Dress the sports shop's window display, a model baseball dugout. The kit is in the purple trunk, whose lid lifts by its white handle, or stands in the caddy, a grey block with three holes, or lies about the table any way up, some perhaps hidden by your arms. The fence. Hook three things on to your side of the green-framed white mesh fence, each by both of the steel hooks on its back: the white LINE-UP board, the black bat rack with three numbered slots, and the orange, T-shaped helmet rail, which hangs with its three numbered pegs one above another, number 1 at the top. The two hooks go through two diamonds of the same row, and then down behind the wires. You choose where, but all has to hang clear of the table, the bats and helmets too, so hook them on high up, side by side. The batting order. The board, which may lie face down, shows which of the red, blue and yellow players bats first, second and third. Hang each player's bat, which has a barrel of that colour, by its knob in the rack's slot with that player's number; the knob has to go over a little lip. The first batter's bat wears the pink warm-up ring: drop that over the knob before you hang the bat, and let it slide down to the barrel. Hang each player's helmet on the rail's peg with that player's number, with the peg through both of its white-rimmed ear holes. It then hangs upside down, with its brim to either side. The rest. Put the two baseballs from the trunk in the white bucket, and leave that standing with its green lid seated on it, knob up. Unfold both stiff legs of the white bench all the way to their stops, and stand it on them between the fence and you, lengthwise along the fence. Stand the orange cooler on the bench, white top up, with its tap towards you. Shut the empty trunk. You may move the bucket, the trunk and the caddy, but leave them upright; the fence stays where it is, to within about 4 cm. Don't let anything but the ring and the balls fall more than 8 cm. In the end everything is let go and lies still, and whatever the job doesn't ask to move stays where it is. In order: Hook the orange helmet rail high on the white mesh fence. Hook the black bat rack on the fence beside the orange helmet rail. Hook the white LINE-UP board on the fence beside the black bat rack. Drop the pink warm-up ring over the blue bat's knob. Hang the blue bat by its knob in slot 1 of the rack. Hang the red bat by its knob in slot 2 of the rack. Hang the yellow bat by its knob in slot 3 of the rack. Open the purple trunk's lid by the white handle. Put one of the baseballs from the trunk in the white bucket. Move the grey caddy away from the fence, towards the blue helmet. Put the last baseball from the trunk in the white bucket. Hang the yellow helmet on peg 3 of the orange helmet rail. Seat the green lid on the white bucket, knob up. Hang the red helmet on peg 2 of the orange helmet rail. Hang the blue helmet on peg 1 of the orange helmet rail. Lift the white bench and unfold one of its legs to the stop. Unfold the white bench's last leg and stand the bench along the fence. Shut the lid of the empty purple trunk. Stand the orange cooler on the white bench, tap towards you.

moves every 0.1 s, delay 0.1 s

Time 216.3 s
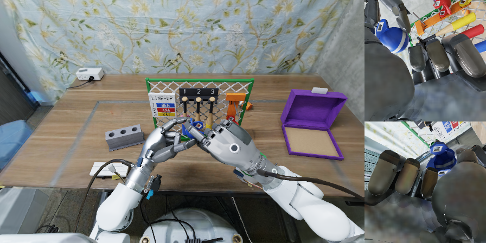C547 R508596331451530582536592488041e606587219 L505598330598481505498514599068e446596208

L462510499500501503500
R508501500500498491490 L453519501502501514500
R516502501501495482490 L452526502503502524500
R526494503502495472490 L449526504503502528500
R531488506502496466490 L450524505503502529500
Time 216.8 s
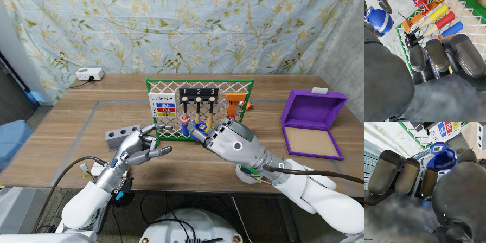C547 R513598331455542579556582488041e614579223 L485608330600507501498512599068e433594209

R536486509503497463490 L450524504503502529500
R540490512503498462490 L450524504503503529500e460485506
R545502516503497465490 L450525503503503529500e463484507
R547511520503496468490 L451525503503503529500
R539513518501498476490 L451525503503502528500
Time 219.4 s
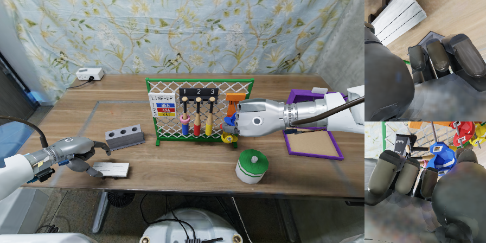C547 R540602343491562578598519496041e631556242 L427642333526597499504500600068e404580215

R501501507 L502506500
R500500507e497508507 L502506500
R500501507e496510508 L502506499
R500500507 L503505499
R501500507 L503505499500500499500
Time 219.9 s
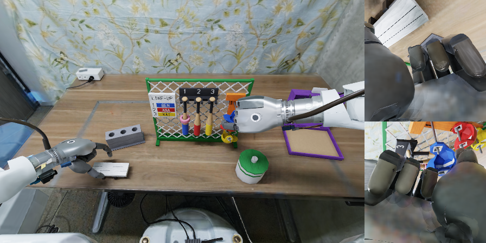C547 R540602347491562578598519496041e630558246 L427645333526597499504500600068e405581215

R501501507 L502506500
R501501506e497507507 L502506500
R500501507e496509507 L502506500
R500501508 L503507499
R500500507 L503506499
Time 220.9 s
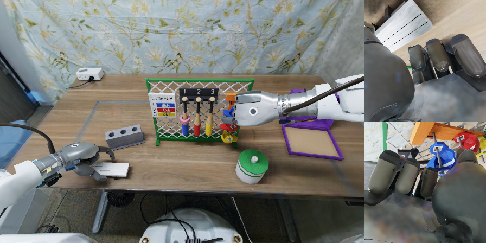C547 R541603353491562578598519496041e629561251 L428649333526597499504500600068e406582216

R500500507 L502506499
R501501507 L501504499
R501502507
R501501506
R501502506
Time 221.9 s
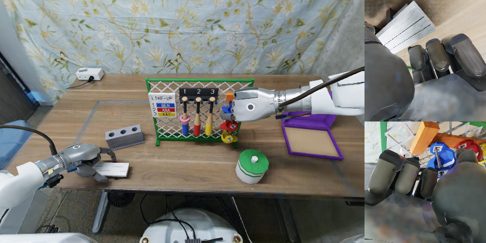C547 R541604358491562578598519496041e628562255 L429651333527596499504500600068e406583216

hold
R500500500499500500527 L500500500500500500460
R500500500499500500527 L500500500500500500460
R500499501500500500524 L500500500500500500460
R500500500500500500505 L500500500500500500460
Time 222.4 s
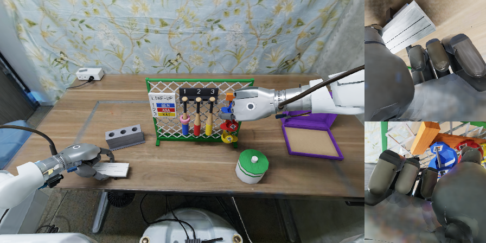C547 R541604358491563577598519496062e628562255 L429651333527596499504500600046e406583216

L500500500500500500460
hold
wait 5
R500499496500500500511 L500491500
R500498492500500500511 L500483500
R498495476500500500506 L506465501498501494490
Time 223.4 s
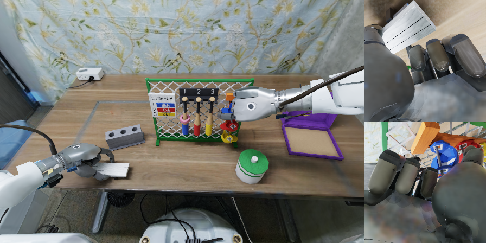C547 R541604357491563577598520496072e628562253 L430648332527596498505500600046e405582217

R498493463 L512452500496502488490
R481491462502491503500 L522452500492505479490
R465490468505483506500 L532458499488507470490
R455489474506478507500 L535465498485508467490
R450491474506476507500 L537468497485508467490
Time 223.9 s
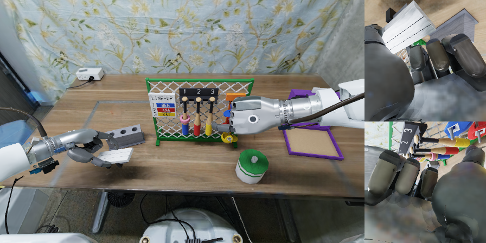C547 R529599341471557577595526516073e628562250 L443625331565574480516512598046e400580224

R450490478506474505500 L539468497485508467490
R450490478506474503500 L540467496485508467490
R450488480506473500500 L541467496485508466490
R448487479506472499500 L542466497485508466490
R448486480506472497500 L543467496485509466490
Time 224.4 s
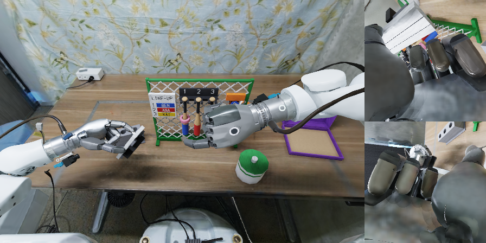C547 R506594329437548561577525559073e623564267 L462606330589517458539520590046e404586236

R448486478506472494500 L543464496485509465490
R459488483505478495500e475489558 L534473496489507473490
R471490489504485497500e484481542 L524482497493505482490e512508503
R489498497503493497500 L511490499496502491490e502501502
R496499499501497499500 L505498499
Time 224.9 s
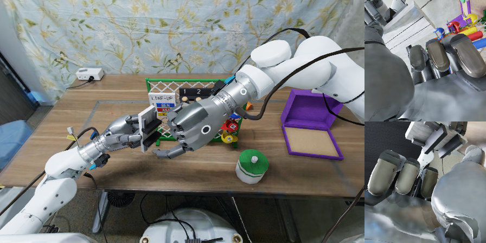C547 R489590322424549542555516582073e613564289 L476594329582474450555515582046e412593240

hold
hold
hold
hold
hold
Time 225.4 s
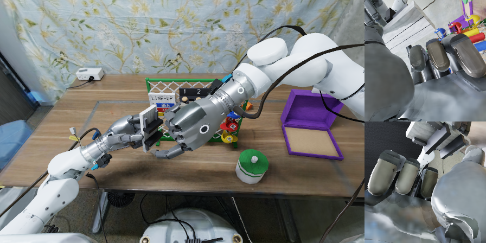C547 R489590322424549541555516582073e612563291 L476594329582473450555515582046e412593240

hold
R494505504
R489509508
R488509507
R491507506500500500500e499490509
R492506505e502486509
R495507505
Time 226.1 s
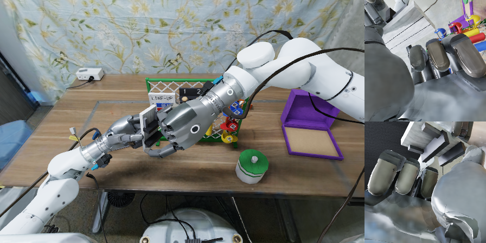C547 R484593325423549542555516582073e609563294 L476594329582473450555515582046e412593240

R495506503
R494504503
R494504504e500492506
R495503504e501489506
R499503503
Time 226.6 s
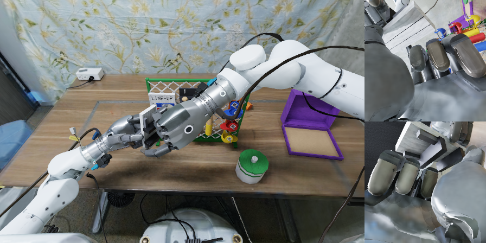C547 R481595326423549542554516582073e608561297 L476594329582473450555515582046e412593240

R500502501
hold
hold
hold
R501500500500501500460
R501500500500501500460
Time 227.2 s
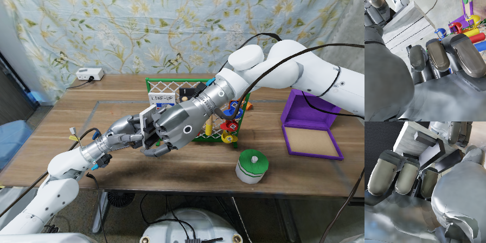C547 R481595327424549542555515582053e608560298 L476594329582473450555515582046e412593240

R500501500500500500460
R500501500500500500460
R500501500500500500460
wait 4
R505501497504501505490 L501501500496499494490
R509501494507502510490 L501502499492498488490
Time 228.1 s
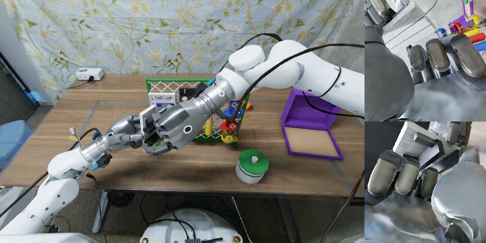C547 R481595327422545544555515582053e611560295 L476593329582470451555514583046e414594239

R512503490507502511490 L503504497489497485490
R512503490507502511490 L503504497489497485490
R512503491507503512490e522495469 L503504497489497485490
R512503491507503512490e520494471 L503504498489498485490
R512503491507503511490 L504505498489497485490
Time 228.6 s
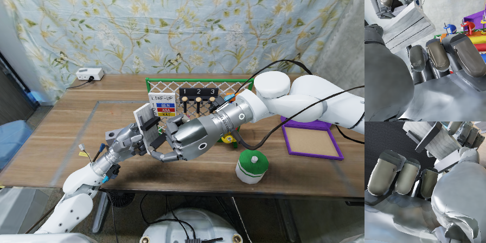C547 R487595323417521551555515582053e620561281 L477594328572442463555514583046e421597233

R511503492507503511490 L503504498489497485490
R511502492507503512490 L503504498489497485490e512503486
R510502493507502512490 L504503498489497485490e512502486
R510502494507502512490 L504503498489497485490
R509501494507503511490 L504503498489497485490
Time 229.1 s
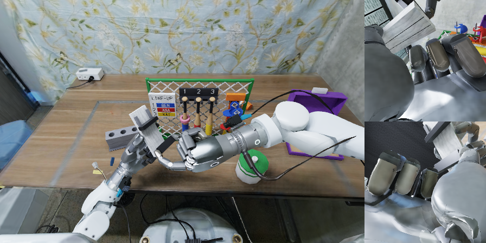C547 R491595320417498556555515582053e625562271 L477595328557421476554514583046e427599227

R507502496504502507490 L504502498493499491490
R506501497503502506490 L503502499494498492490
R505499497506502508490 L502500500493498490490
R505500497505501508490 L502501499493498490490
R505500498505501509490 L502501499492498490490
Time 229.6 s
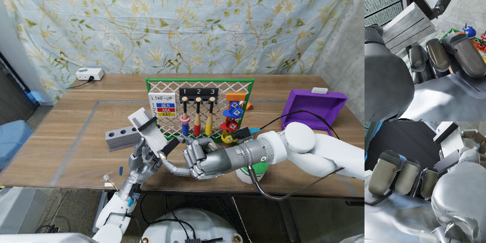C547 R494594318421479557555515582053e624566266 L478595327540409490555515583046e433599221

R506498497506502510490 L503501499491497487490
R505500498504502507490 L503501499493498491490
R502501499501501503490 L502500499497499496490
hold
R500498501
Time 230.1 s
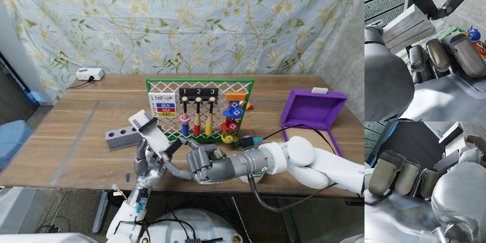C547 R496595317424469557555516582053e622570264 L479596327530405498554516583046e437598217

R500498501
R500498501
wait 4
R500499500500500500526
R500499500500500500526
R500499500500500500521
hold
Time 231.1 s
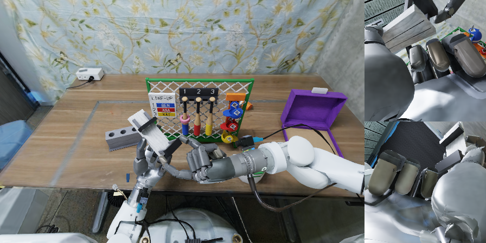C547 R496594317424469557555516582073e622570264 L479595327529404499554515583046e437598217

hold
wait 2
R504502497
R508504494
R515500485502499501500
R520496477503498502500
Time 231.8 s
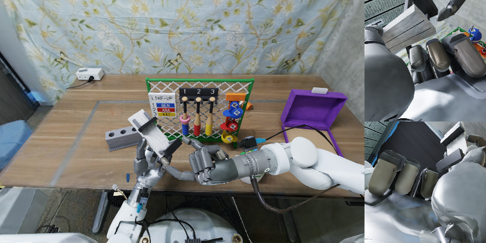C547 R499594315424467556555514583073e623568264 L479595327529404499554515583046e437598217

R502478486503495500500
R481462498502493498500
R467459515496494492500
R464472523489496484500
R474488524486498478500
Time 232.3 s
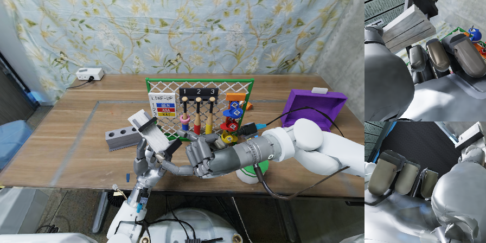C547 R491583317417482553550516585073e625562268 L479595327529404499554515583046e437598217

R485497523486499475500
R494502517490500480500
R497499512495501487500
R499500505497501494500
R499499502
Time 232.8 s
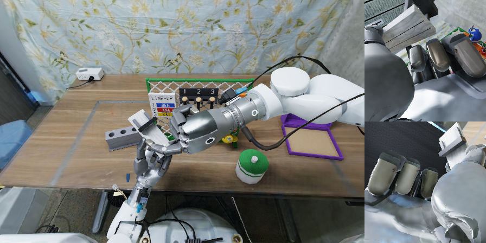C547 R488583324417515553555515582073e624556279 L479595327529404499554515583046e437598217

hold
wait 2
R493502505
R488504509
R487504510
R489504509
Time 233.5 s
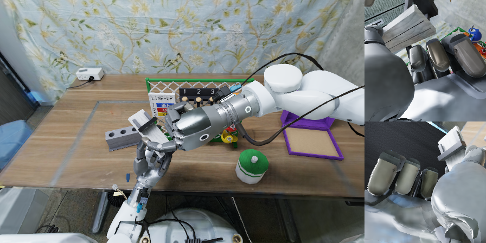C547 R484584326417515553555515582073e621557283 L479595327529404499554515583046e437598217

R491503507
R493502506
R494502505e495497510
R494502505e496496510
R494502504
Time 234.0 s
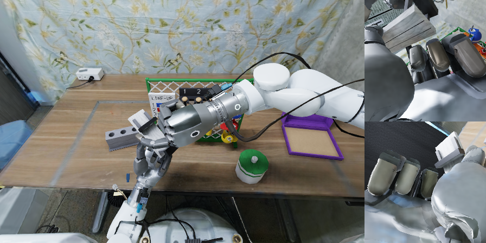C547 R480585329417515554555515582073e618559286 L479595327529404499554515583046e437598217

R494502503
R497501502
hold
hold
hold
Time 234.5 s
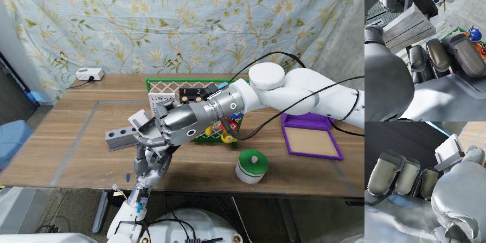C547 R479585330417515553555515582073e617559288 L479595327529404499554515583046e437598217

R500501501500499500460
R500501500500499500460
R499500500500500500460
R500500500500500500460
R500500500500500500460
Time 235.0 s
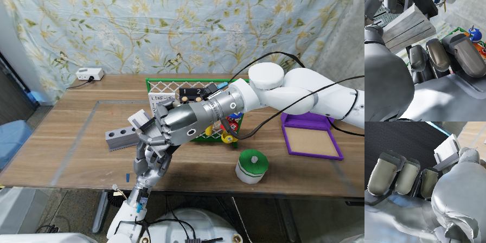C547 R479585330417515553555515582053e617559289 L479595327529404498554515583046e437599218

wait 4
R502496499498499497490 L499501501504501506490
R504493498496499494490 L499500502508503512490
R505489498496498493490 L496499503511503516490
R505488497496498493490 L496498503511502516490
R505489497496498493490 L496498503511502515490
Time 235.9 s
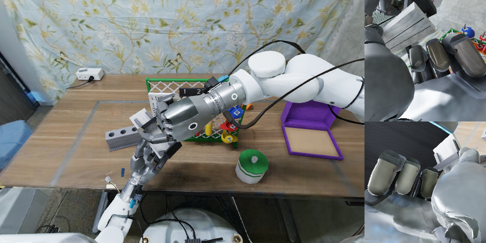C547 R481583329418527550555515582053e617554292 L479595327546413486555516582046e432599223

R505490497496498493490 L496498503511502515490
R505490497496498493490e499480511 L495498503511502515490
R506491497496498493490e499479511 L495498503511502515490
R506492497496498493490 L496498503511503515490
R506492496496498493490 L496498503511503515490
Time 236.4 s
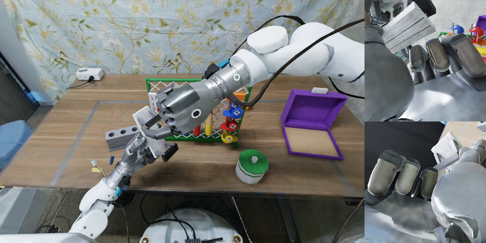C547 R484580328420539546555515582053e616547296 L479595327564429470555515582046e424598230

R506493496496498493490 L496497503511502515490
R506494496496498493490 L496497503511502515490
R506494496495499493490 L496497503510503515490
R506494496495499493490 L496496503510503515490
R506495496496498493490 L496496503511502515490
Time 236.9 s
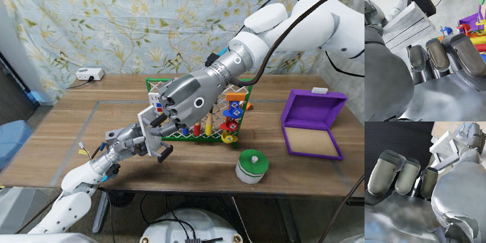C547 R487577326425553541555515582053e614542301 L478595328578455456555515582046e416595236

R506496496496498494490e495483510 L496495503511502515490
R504497498498499496490e498485506 L497496503507501509490
R504498497497499495490 L498496502507501509490
R505499496496498494490 L498497501508502512490e482487510
R505498496496498493490 L497495503511502515490e479484512
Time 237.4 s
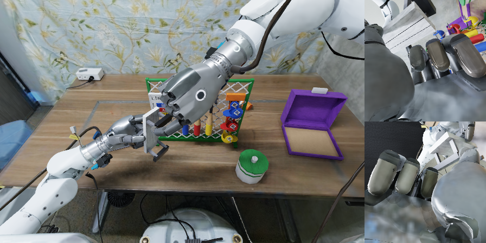C547 R490576325431563535555515582053e611535305 L477594328584483448555515582046e409591241

R506499496495499493490 L498495503511503515490
R504500498497499496490 L499496502506502508490
R501499499 L498497502502500502490
hold
hold
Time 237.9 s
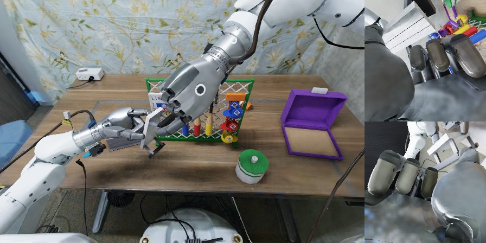C547 R491576324434568532555515582053e608533308 L477593329583499445555515582046e403586244

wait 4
R500499499500500500525
R500499499500500500525
R500500499500500500522
R500500501500500500505
hold
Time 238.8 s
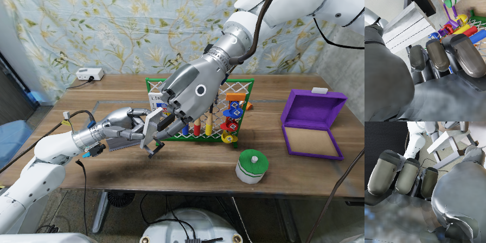C547 R491576323434569531554515583073e609533308 L477593329583499445555514582046e403586244

hold
hold
R503496499
R507493497
R521481497498502502500
R532472497496505503500
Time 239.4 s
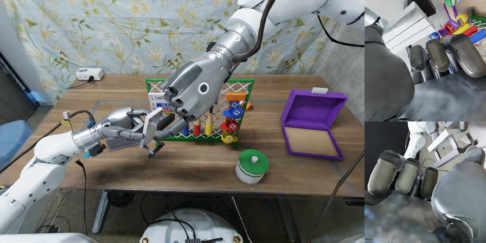C547 R495573322434569530555517582073e612532304 L477593329583499445555514582046e403586243

R539474517491513508500 L507510502504498508490
R541480533486519513500 L514520504507495516490
R538490537486519512500 L522527504511493523490
R532493530488516510500 L528533505513492528490
R530491527487515510500 L530534504514492529490
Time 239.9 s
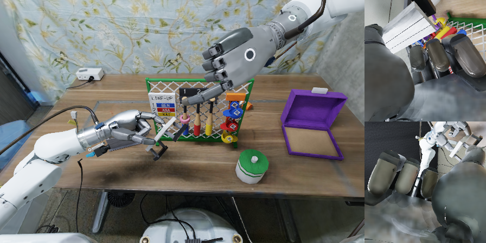C547 R512562334430563534568542560073e624531290 L484606332583533456540518590046e400583240

R533491530486517511500 L531533504515491529490
R539491536485519512500 L532533503515491530490
R543491539484521512500 L534532502514492529490
R547497540485521509500 L535529500513493526490
R549504540486520504500 L535528499511493524490
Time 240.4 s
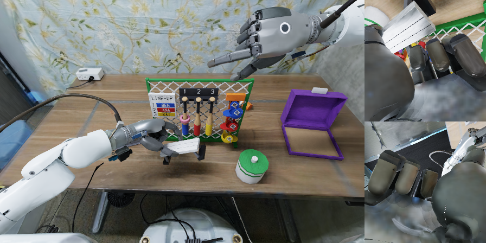C547 R528556349430559540571565527073e629533281 L495625337560578481517511598046e399582236

R548513538488517499500 L534524499510494521490
R548518536490515495500e499506501 L534522497509495519490
R547519535491514493500e497507505 L528516495506497513490
R546517536491514494500 L523511493503499507490
R546517536491514493500 L511506497501500503490
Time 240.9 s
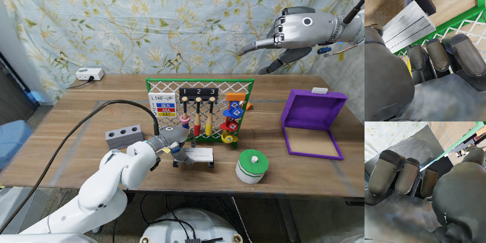C547 R553564369448572546578562492073e629533281 L507637338529596500504498600046e409591240

R546517536492514493500 L505502498
R546515536492514493500
R546517536492514493500
R546516533491516495500
R548517530490518496500
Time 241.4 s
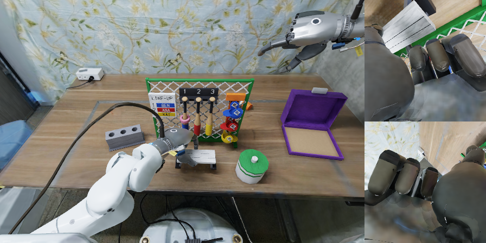C547 R575574386469584545580549464073e626533287 L508637338528596500505499600046e411592241

R550520520489521497500
R549521512489523499500
R550525503489525500500
R550529499489526500500
R552533495487528500500
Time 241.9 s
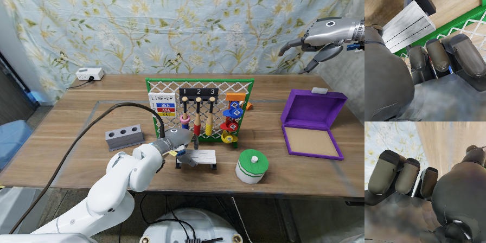C547 R599582394487592538557538427073e627533283 L508637338528596500505499600046e411592241

R553535494486529501500
R554538493485529500500
R553537493485529500500
R551534494486530501500
R551533495486530501500
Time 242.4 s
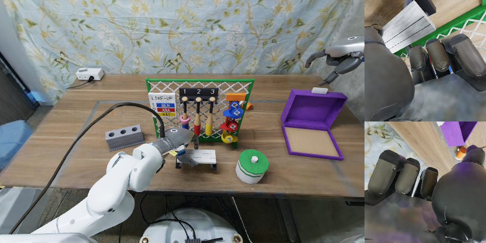C547 R624594394499598521514521403073e632533271 L508637338528596500505499600046e411592241

R537526496490522501500
R525517497494514501500
R511508498497507501500
R503503499
hold
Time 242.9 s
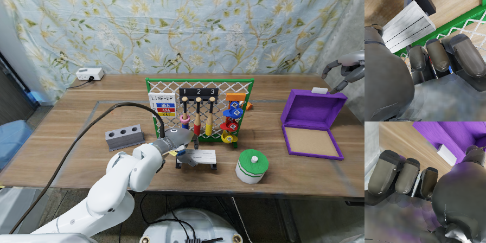C547 R638603393502600508485508402073e633534268 L508637338528596500505499600046e411592241

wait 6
L500503500
L500506500
L500507500
L500509500
L500510499499499501490
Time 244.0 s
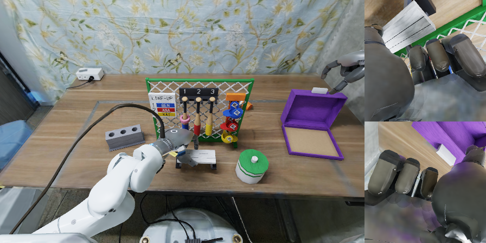C547 R638603393502600508485508402074e633534268 L508639338528596501504498600046e412593241

L500509499
L500508498
L499509499
L499508500
L499509499
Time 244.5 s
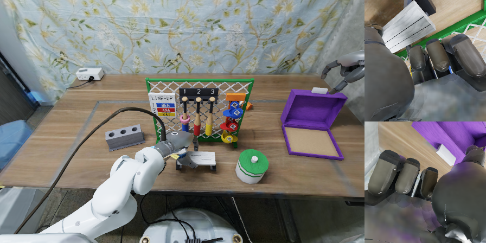C547 R638603393502600508485508402074e633534268 L508642338528596500503499600046e412593241

L500509499
L500509499
L500509498
L500509498
L500509498
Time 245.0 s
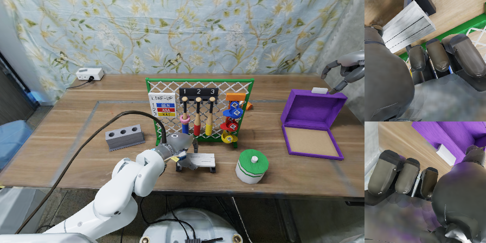C547 R638603393502600508485508402074e633534268 L508645338528596501503498600046e413593240

L500506498
L500503499
L500502499
L500502499
L500502499
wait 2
R500508498 L500501499499500500526
